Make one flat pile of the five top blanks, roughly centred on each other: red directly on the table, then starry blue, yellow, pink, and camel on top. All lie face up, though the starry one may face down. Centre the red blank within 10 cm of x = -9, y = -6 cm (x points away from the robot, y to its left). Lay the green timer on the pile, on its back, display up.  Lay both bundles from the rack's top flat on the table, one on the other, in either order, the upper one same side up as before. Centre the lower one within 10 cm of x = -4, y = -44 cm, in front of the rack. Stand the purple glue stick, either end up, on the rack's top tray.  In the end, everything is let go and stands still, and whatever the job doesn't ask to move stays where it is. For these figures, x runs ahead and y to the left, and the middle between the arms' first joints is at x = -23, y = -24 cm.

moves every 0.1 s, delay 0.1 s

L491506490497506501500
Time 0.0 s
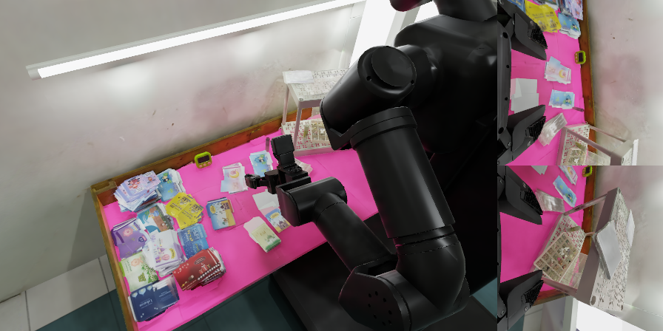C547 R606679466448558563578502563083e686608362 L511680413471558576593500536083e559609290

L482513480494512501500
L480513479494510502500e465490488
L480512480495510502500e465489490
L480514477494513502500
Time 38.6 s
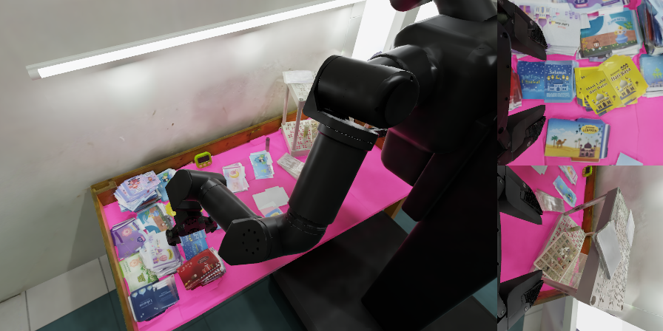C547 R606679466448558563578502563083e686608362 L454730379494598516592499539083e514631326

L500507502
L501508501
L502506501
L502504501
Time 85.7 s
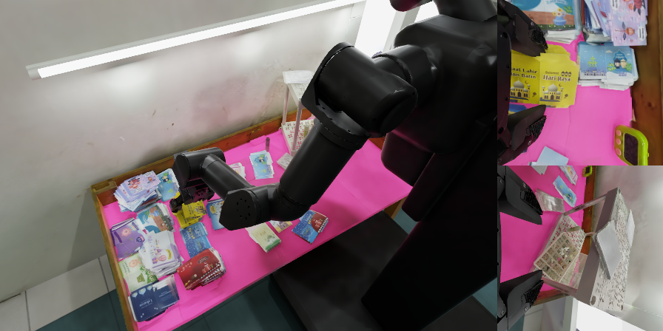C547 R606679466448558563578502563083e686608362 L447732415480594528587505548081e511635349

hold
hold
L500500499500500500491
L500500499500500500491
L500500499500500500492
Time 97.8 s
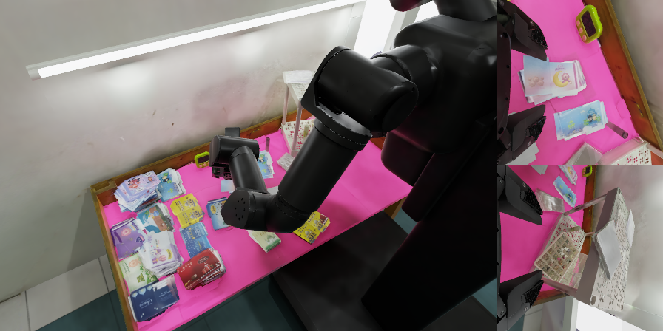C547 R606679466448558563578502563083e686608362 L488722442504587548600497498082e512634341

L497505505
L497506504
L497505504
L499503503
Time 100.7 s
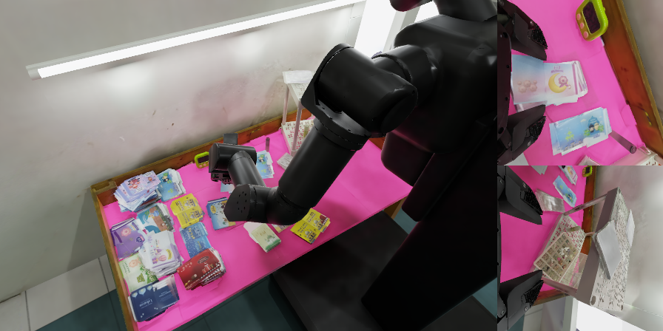C547 R606679466448558563578502563083e686608362 L486730446504587550600497498081e513635347

L500501499500500500486
L499501499500500501493
L498502498499500501495
L498502497499500501495
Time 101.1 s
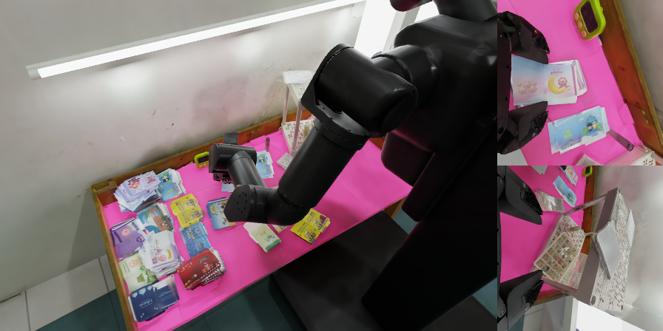C547 R606679466448558563578502563083e686608362 L486730446504586550600496498071e513635346

L499502497499500500495
L499502497500500500505
L498502497
L498495497
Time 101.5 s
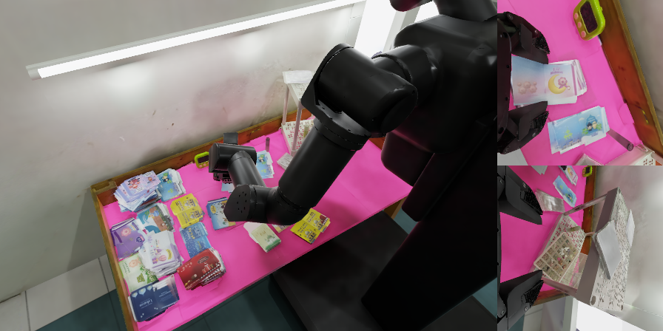C547 R606679466448558563578502563083e686608362 L486730446504586550600496497071e513635346

L498489497
L499491499
L500496500
hold
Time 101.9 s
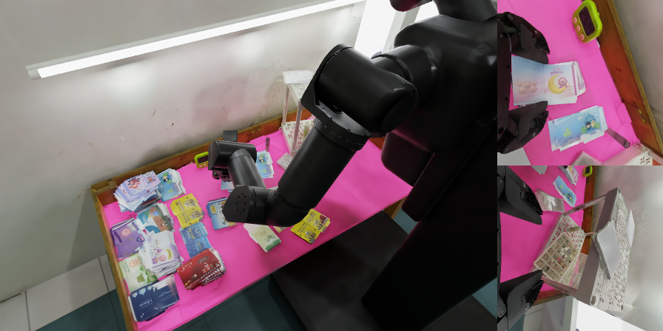C547 R606679466448558563578502563083e686608362 L486727445504587550600497498071e512635345

hold
hold
L509481492
L519462484
L526472481500504501500
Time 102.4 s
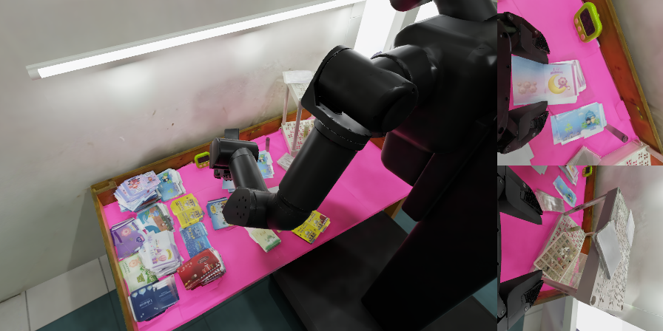C547 R606679466448558563578502563083e686608362 L489722443504587550600497498071e513635341

L529490478499508501500
L531499475498509500500
L519500484499506500500
L519501484499505500500
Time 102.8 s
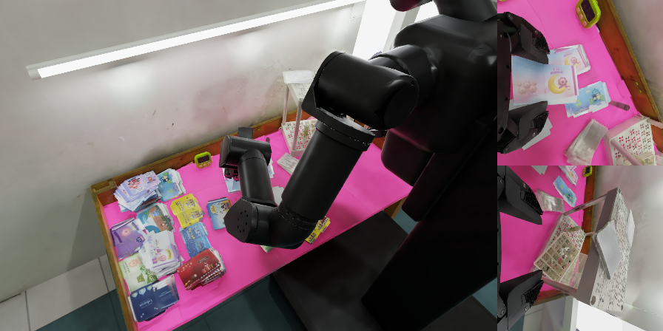C547 R606679466448558563578502563083e686608362 L499716435508587549599497489071e513633331

L525500481499507501500
L531501477499509500500
L522501483499506500500
L521501482499506500500
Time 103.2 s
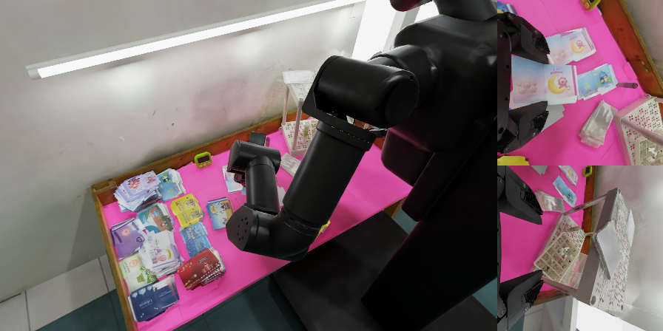C547 R606679466448558563578502563083e686608362 L509716428512588547598498480071e514630324

L526500480499508501500
L530502476498508501500
L522501483499506500500
L522501483499506500500
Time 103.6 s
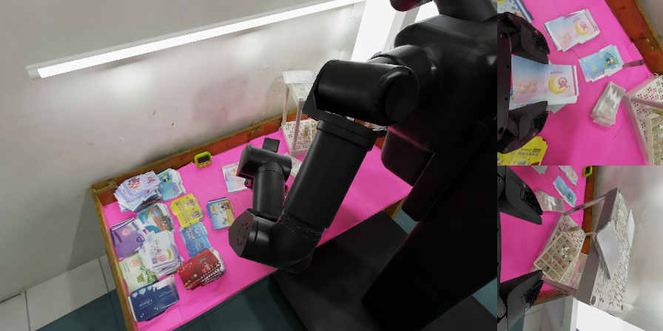C547 R606679466448558563578502563083e686608362 L518716420515588544596498470071e514627318

L526500480499508500500
L532501477499509500500
L522501483499506500500
L523500483499506500500
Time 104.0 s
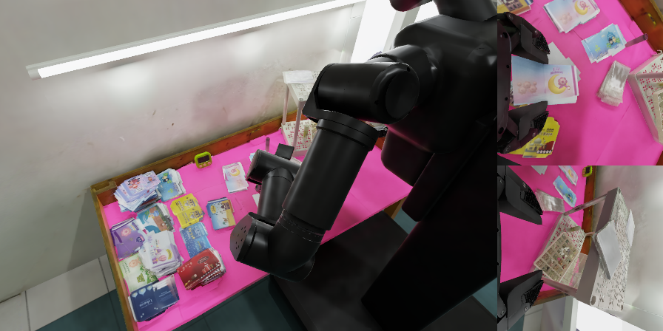C547 R606679466448558563578502563083e686608362 L528717413519589541592498461071e513624313

L525500480499507501500
L532501476499508500500
L523501483499506500500
L522501483499507500500
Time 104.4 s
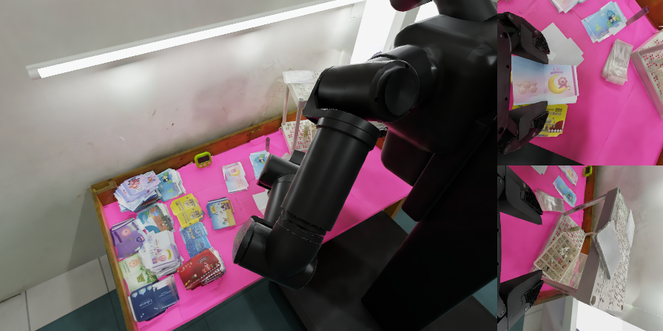C547 R606679466448558563578502563083e686608362 L538717405522590538588498453071e513621309

L525501481499508500500
L531503477499508500500
L521502485499506500500
L515509489499503499500
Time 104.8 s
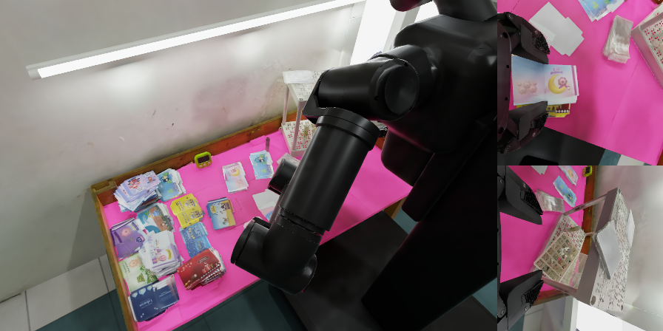C547 R606679466448558563578502563083e686608362 L548717398525590535583498444071e512619307

L509515493
L510517491
L510513493
L508511495
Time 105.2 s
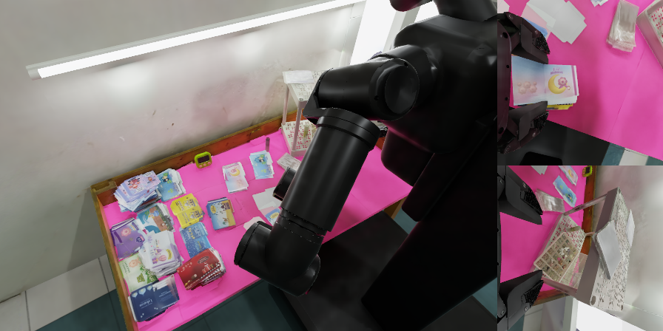C547 R606679466448558563578502563083e686608362 L552723394526590534582498443071e514620307

L506509496
L505507497
L505506497
L504504498
